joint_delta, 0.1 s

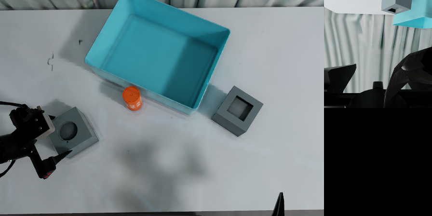R joints 1 3 2 -4 3 -2, 243 -257 261, 100 -3 -9, 3 100 -5, 97. L joints 19 112 59 -25 42 72, 373 258 98, 36 -58 -73, 84 54 -1, 96. Camera 268 2 763, 26 1 -96, 2 -100 0

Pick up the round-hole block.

L498497502507509502501
